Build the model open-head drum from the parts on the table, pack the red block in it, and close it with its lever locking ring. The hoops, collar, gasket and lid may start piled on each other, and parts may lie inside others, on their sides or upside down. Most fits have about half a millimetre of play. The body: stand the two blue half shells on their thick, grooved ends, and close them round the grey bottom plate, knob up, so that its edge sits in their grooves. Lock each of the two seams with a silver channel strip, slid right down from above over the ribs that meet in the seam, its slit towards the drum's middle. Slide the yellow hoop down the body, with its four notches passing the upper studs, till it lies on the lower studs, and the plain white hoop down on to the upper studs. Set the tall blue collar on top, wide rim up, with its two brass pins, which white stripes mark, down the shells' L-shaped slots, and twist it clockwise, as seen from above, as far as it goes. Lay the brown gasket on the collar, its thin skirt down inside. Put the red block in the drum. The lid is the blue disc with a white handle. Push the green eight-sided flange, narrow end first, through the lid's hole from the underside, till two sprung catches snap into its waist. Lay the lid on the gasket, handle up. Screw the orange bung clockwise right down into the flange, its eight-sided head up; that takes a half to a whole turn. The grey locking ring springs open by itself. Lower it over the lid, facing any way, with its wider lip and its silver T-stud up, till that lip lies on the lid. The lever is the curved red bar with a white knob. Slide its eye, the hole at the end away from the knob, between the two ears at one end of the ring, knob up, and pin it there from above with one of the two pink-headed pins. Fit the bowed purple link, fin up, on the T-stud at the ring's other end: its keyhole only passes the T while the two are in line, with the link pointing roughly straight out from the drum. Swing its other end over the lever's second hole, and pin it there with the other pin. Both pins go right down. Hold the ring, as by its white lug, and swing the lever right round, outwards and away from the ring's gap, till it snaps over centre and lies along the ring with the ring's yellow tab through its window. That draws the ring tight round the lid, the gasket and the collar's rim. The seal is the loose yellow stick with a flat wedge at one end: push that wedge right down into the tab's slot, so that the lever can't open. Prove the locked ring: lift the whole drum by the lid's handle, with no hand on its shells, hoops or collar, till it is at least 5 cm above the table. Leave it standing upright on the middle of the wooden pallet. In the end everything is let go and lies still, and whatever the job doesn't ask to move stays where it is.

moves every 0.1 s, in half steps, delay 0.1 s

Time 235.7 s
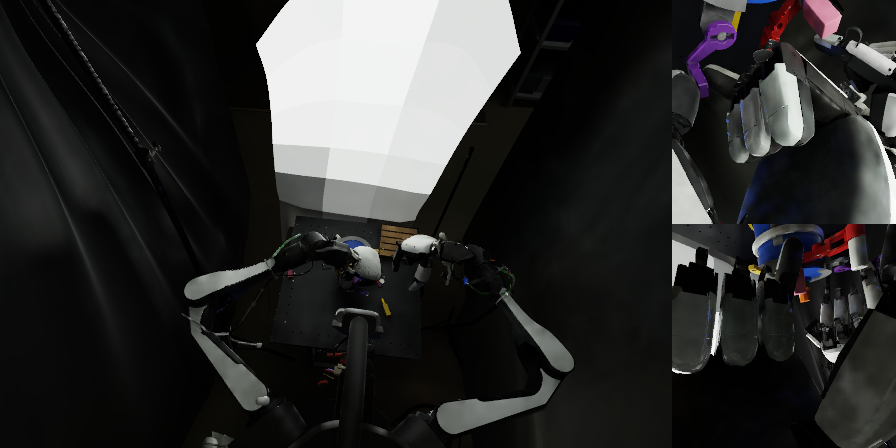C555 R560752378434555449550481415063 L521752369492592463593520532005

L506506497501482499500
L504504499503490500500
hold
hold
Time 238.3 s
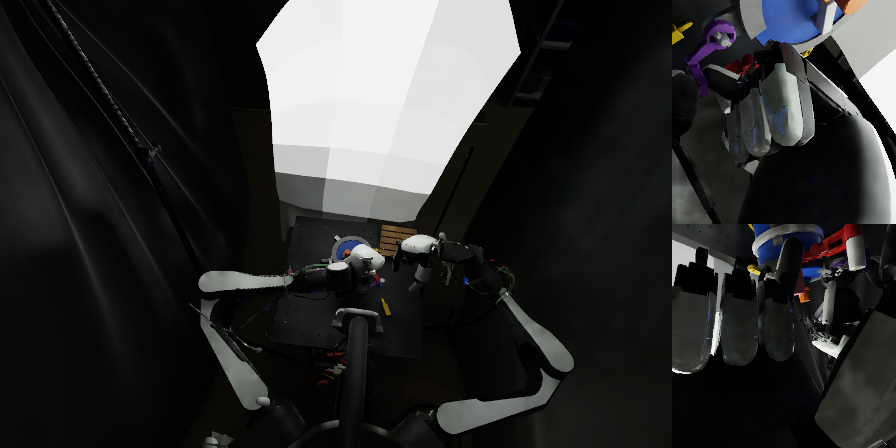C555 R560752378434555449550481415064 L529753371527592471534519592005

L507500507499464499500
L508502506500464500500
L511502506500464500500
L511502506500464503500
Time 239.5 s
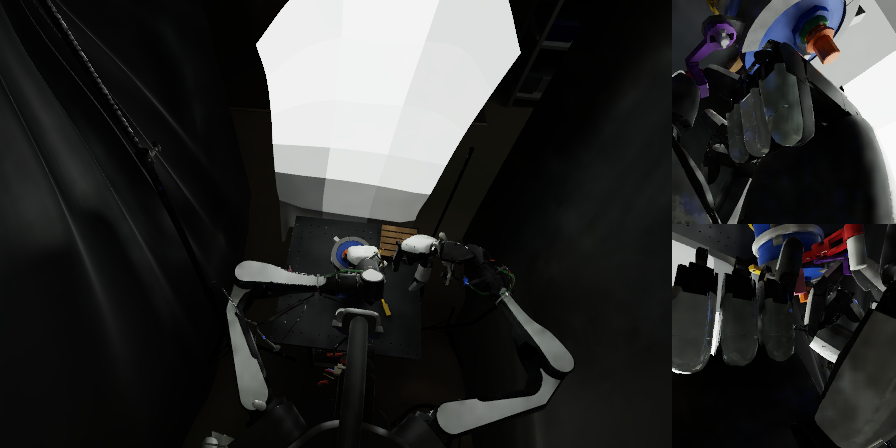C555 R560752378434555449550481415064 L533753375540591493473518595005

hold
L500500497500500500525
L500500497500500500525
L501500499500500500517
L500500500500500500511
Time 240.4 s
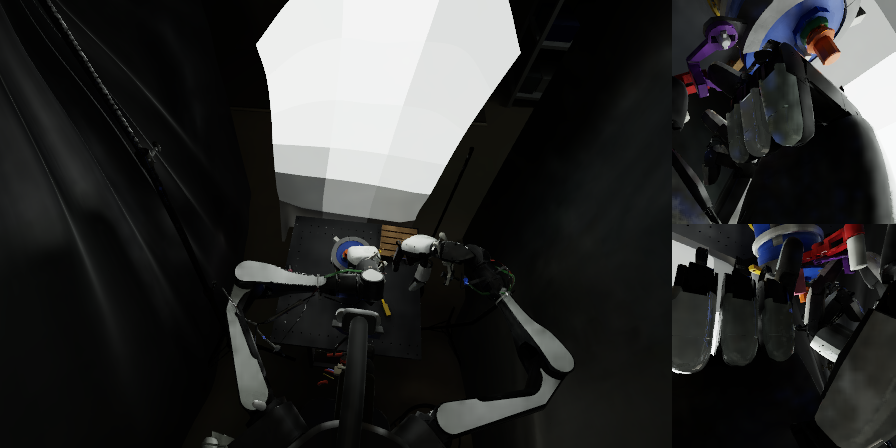C555 R560752378434555449550481415064 L533753375540591493473519595018

L500500500500500500505
L500500500500500500505
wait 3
R507504499492520500500 L494474503500500500513
R514508494483538500500 L489450506500500500513
R520512495487538498500 L467418510500514503511
R521510496493534499500 L446400511498530510508
R514508497497520500500 L418414513498548513506
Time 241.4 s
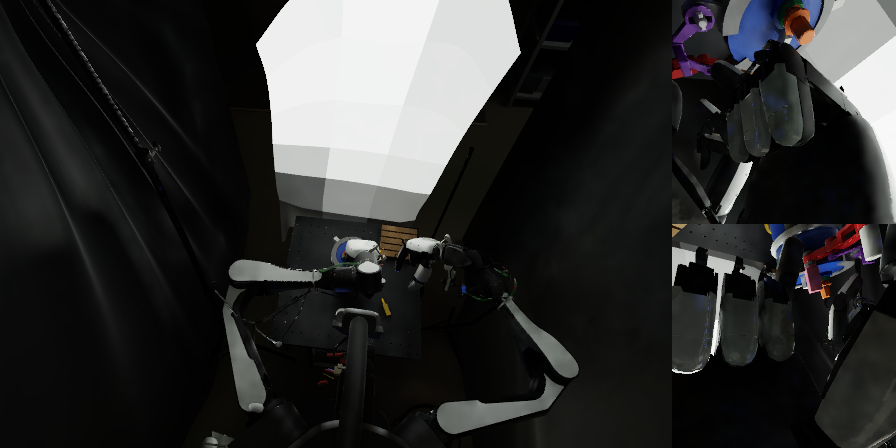C555 R560752378422548460530474408064 L529743375535593488480519596026

R510506496 L399434517501560513505
R504502499 L388480517508562511505
L385514517513560510505
L390550513518560513500
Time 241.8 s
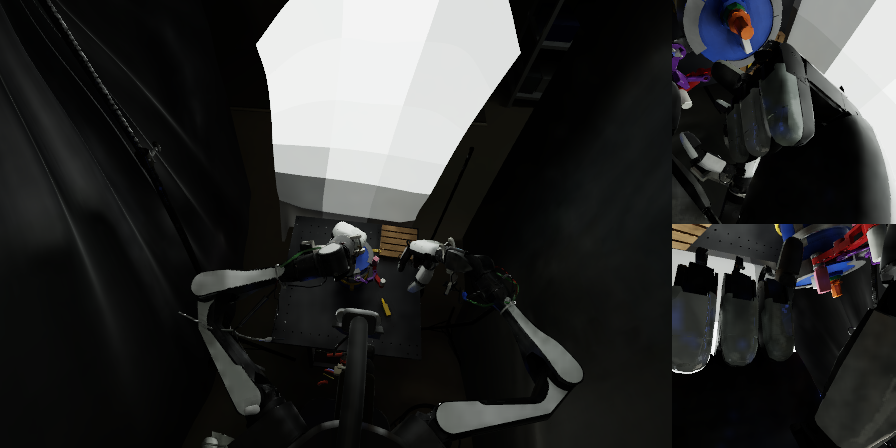C555 R562752378420548465525473407064 L511733378514597481522515596027

L398566510523560512500
L408578503528558514500
L414582498530554516500
L425578495532554519500
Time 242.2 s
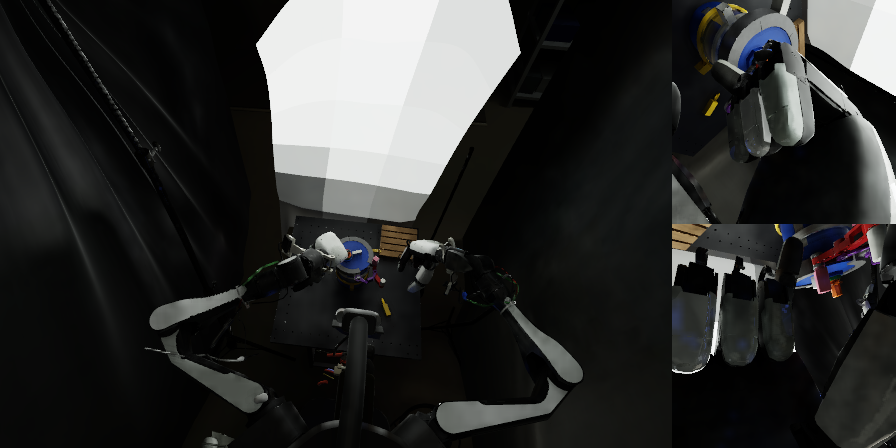C555 R562752378420548465525473407064 L494745380495600498561505579027

L432572494534554520500
L442562501537554520500
L448556507538552519500
L455554517542552517500
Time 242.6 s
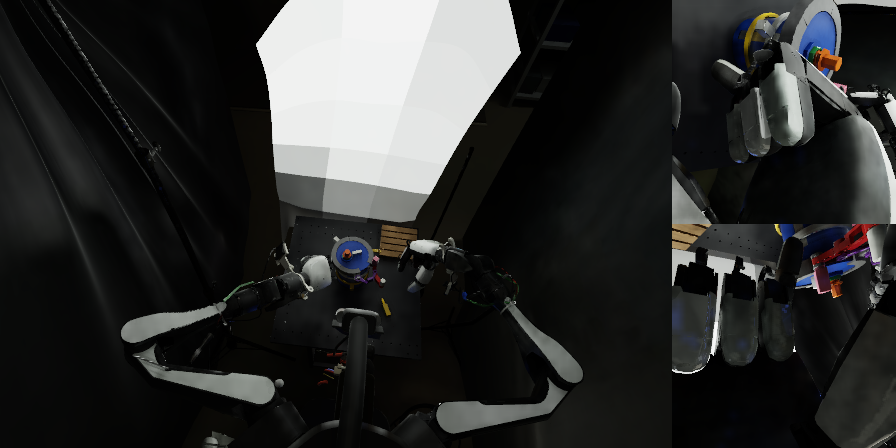C555 R562752378420548465525473407064 L483759380484595527588500548027

L459556524545548515500
L449564536552540513500
L444572543556534512500
L453576538542520506500
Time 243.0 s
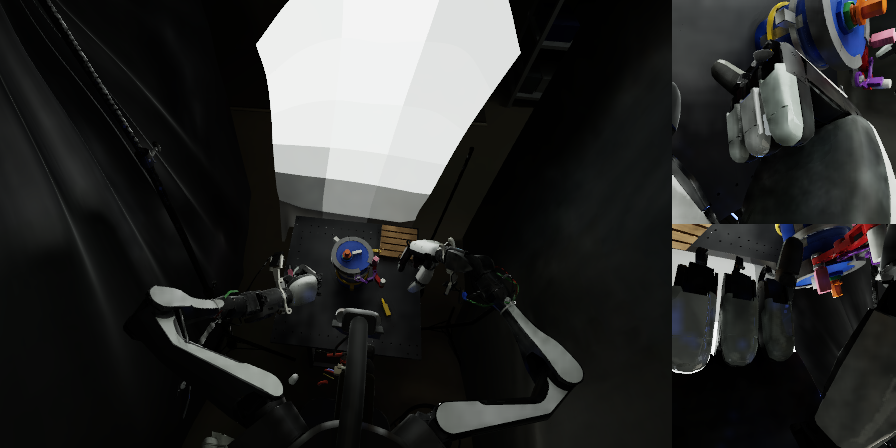C555 R562752378420548465525473407064 L475768386488576564598500518027

L466578531525508503500
L488562523511504500500
L503546514
L504524507
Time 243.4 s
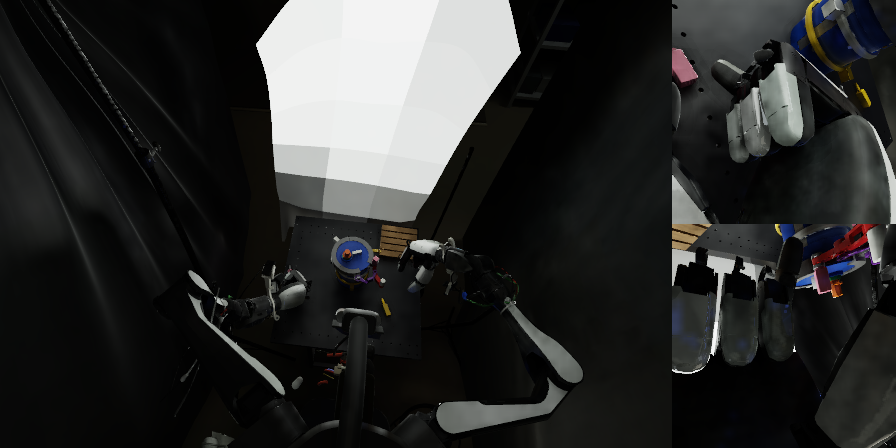C555 R562752378420548465525473407064 L468781392490564576599501512027

L503510503
hold
hold
hold
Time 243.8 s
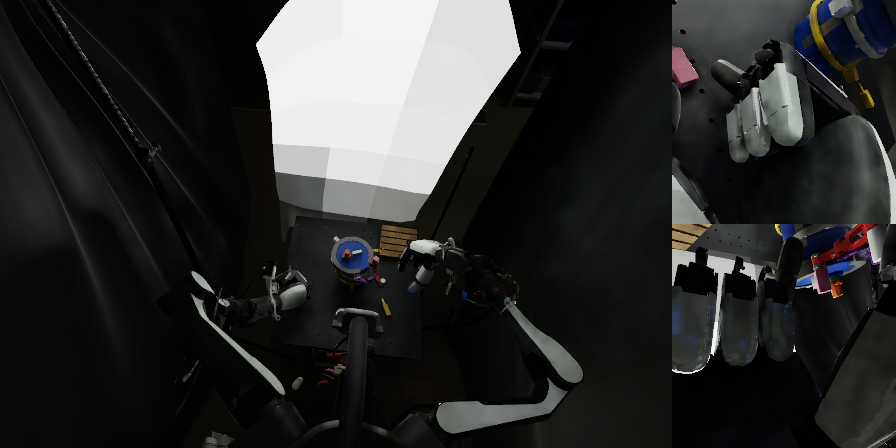C555 R562752378420548465525473407064 L468783393491564577599500512027

hold
L501508507
L501514516
L500522517
L500524514
L500520508
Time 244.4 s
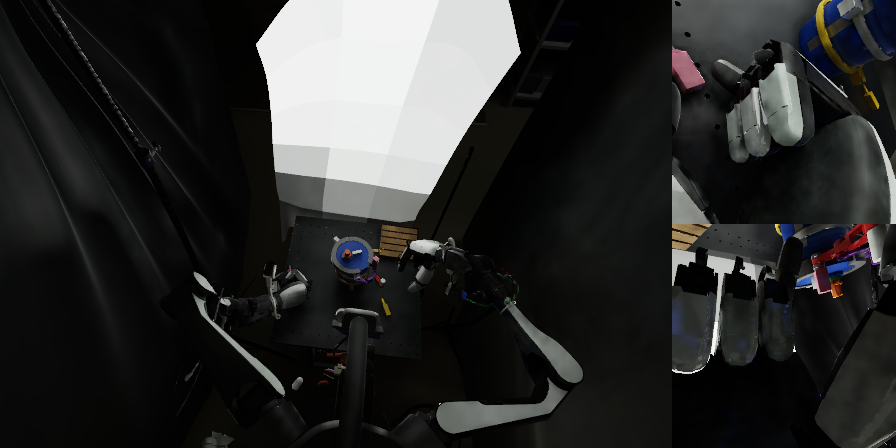C555 R562752378420549465525473407064 L468785395491563577599500511027

L503516506
L501508504
L501504501
L500506500
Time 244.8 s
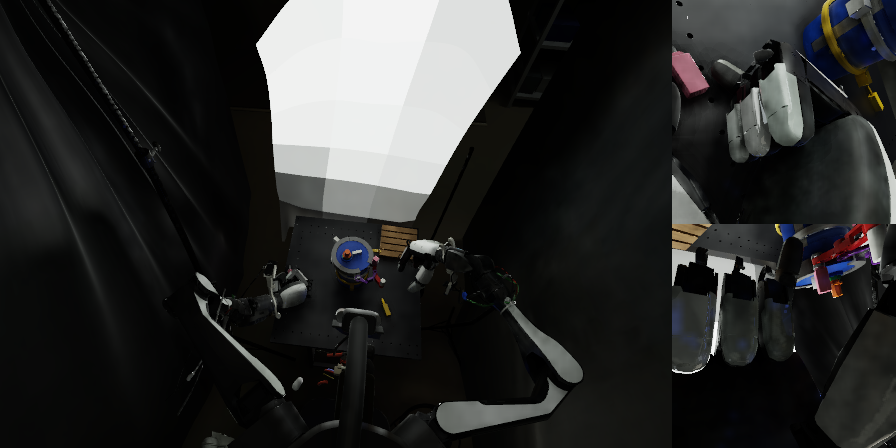C555 R562752378420549465525473407064 L468787396492563577599499511027

L499506499
L499506499
L501504499
L501504499
L501504499
L500504497499500499470
L500504497499500499470
L501502499499500499482
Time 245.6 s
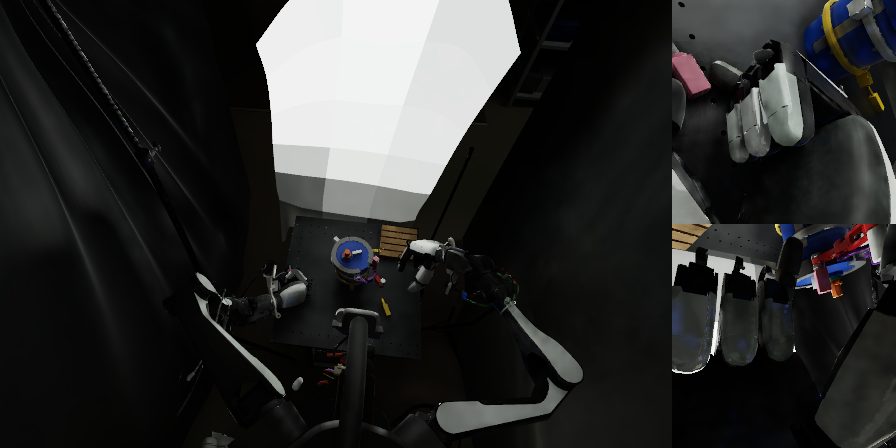C555 R562752378420549465525473407064 L468787396492563577599499511018

L503500500500502500491
L503500497500502500491
L503502497500500500491
L503502497
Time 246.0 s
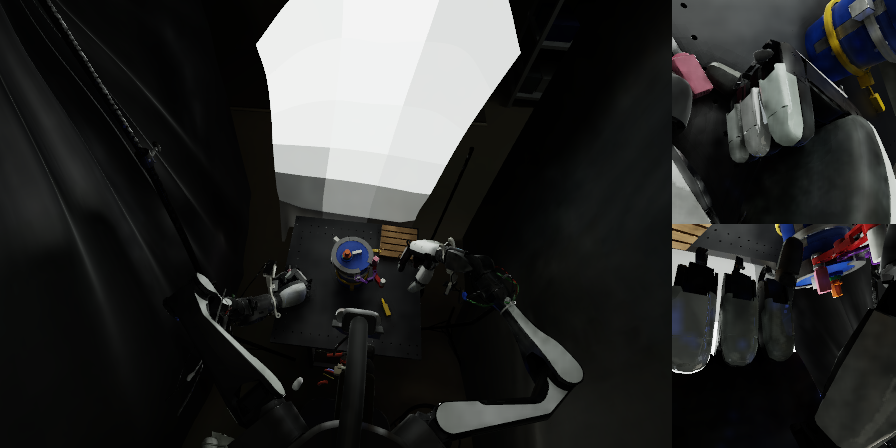C555 R562752378420549465525473407064 L468787397492563577599500511014

hold
hold
hold
L501476499
L501452499
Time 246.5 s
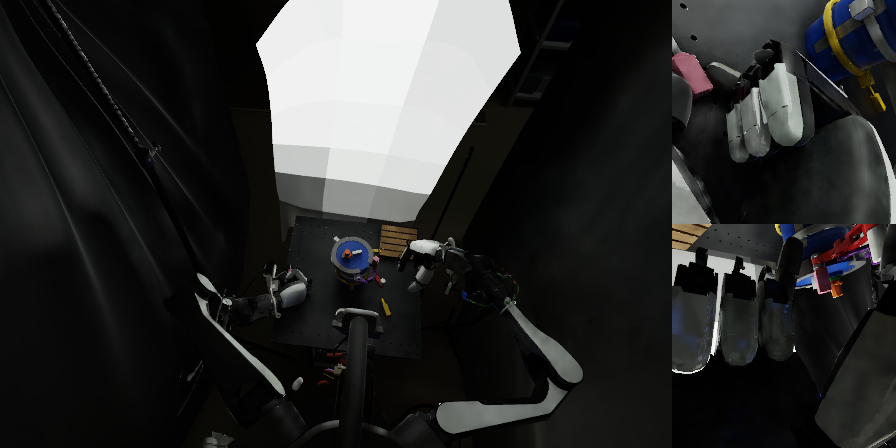C555 R562752378420549465525473407064 L468787397491563577599500511014

L510410510501492499491
L515376527507484496491
L537356526500476489491
L551358515490470484491
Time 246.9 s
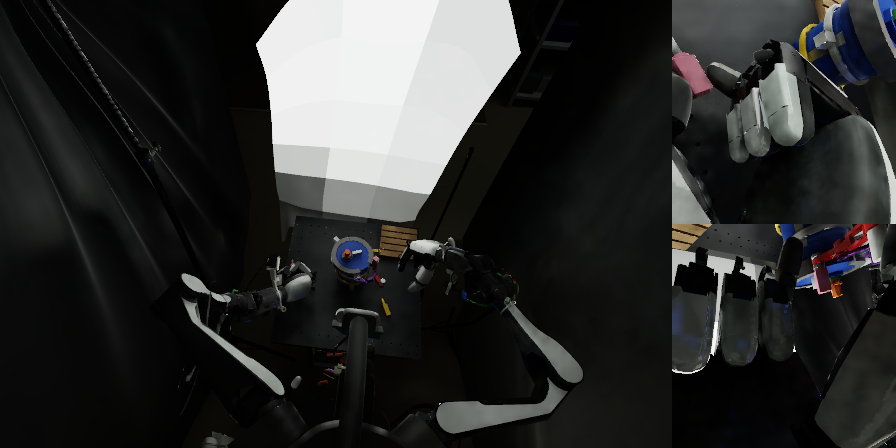C555 R562752378420549465525473407064 L472774398487566575598499518014

L572372491473472476491
L587388471459476470491
L588406464451482470491
L588420461442488470491
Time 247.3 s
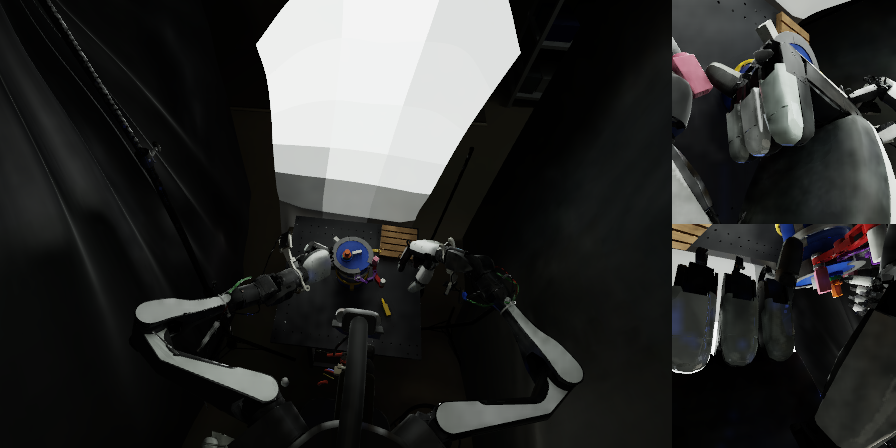C555 R562752378420549465525473407064 L487752396488583554592489537014

L578432471438490474491
L572438482437490475491
L568444492435492480491
L572448494434496481491
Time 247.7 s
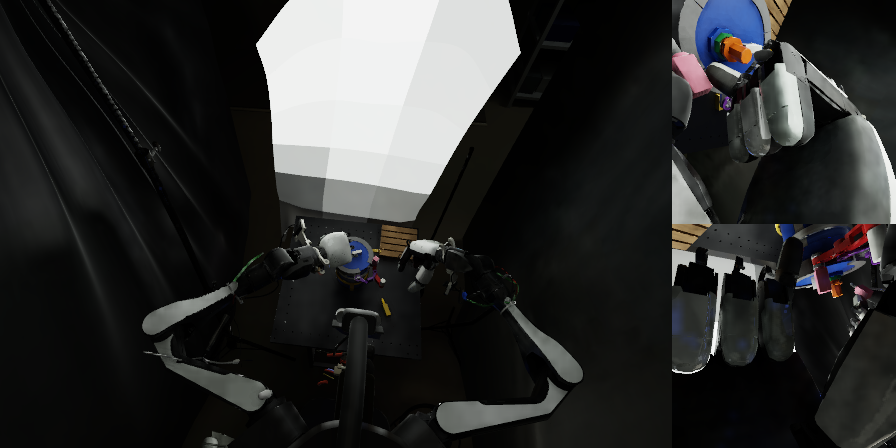C555 R562752378420549465525473407064 L503741388502599510587493549014

L588452492432504482491
L599458490432510482491
L613480495438516477491
L622502501444518471491
